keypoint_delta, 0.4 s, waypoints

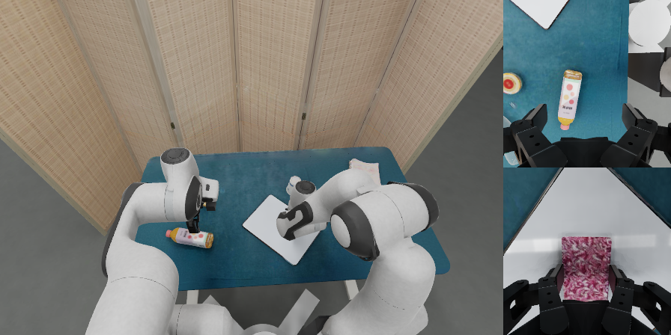R 187 1089 518, -1 100 0, -1 0 -100, 50. L -182 807 419, 1 100 0, 1 0 -100, 85. Camera 1112, 0 78 62, 100 0 0

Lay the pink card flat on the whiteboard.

R494500505500500461502500541
